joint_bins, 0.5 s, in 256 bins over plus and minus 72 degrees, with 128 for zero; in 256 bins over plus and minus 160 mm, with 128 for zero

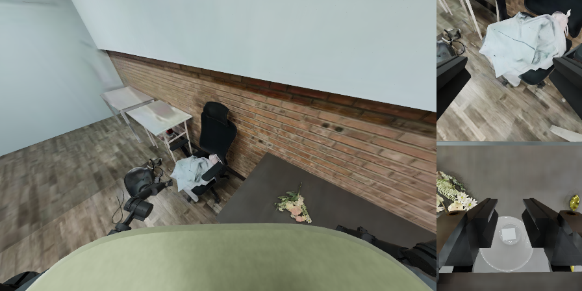R joints 53 -33 -79 -106 34 53 61, 260 -638 142, 36 -23 -90, -68 -73 -9, 27. L joints -79 -90 106 -100 18 43 -22, 593 396 148, 74 -2 -67, -1 -100 2, 78. Torso joints 341. Base. Camera 120 0 932, 73 1 -69, -1 -100 -2

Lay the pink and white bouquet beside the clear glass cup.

189 120 112 153 142 158 101 95 128 128 128 128 128 128 128 255 128 128 128 128
